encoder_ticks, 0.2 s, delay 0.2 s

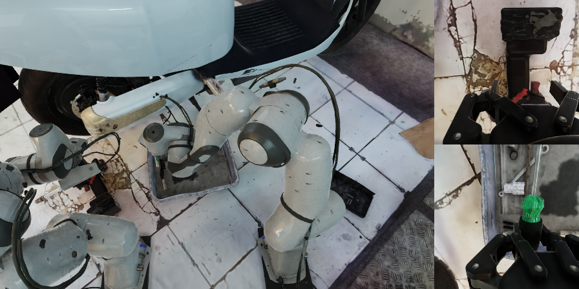R joints 23 22 28 -127 -43 152 -14, 372 150 85, 25 5 -97, -96 -15 -25, 37. L joints -10 -26 46 -167 29 137 -22, 264 449 112, -10 -5 -99, -49 87 0, 89. Camera -180 -39 1113, 51 -3 -86, -7 -100 0
2313,2299,2369,605,1553,3773,1893,37,1932,1748,2569,153,2373,3608,1797,89

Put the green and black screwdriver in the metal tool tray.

2323,2315,2363,649,1545,3748,1889,0,1924,1738,2581,152,2383,3603,1794,89
